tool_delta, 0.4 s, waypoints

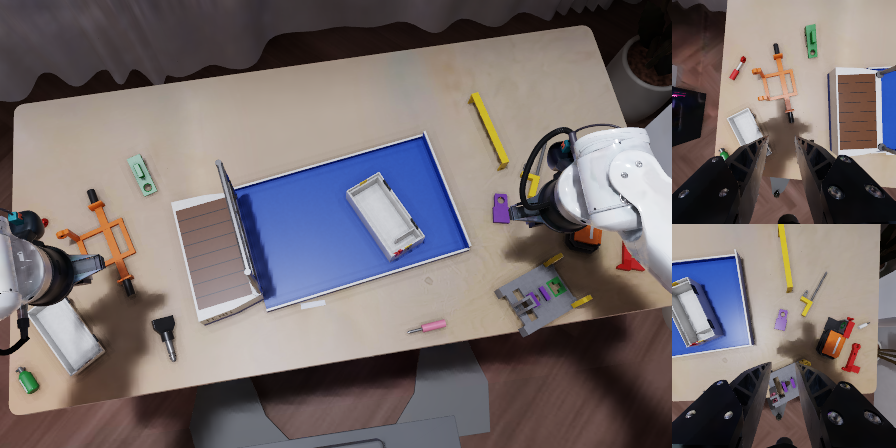R 318 820 280, 0 99 17, 99 -3 15, 28. L -383 814 184, -5 98 19, 97 0 26, 29. Camera 999, 0 95 32, 100 0 0

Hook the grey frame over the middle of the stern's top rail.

R475501512496493460499 L500500500500500500499
